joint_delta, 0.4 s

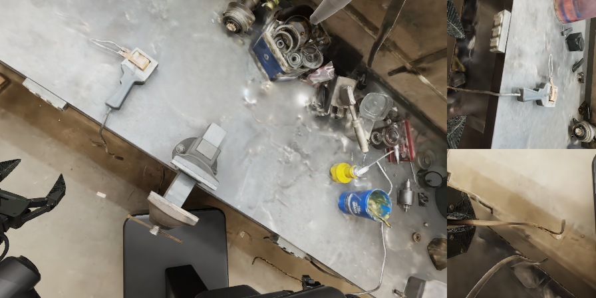R joints 80 -31 1 -118 72 33 35, -129 -457 -145, -5 -36 -93, 100 -4 -4, 8. L joints 18 21 45 -131 -3 56 -70, 374 437 128, 74 -33 -59, -39 -92 3, 95. Camera 311 219 905, 12 -31 -94, -4 -95 30

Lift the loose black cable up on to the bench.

R716527224347140331469492
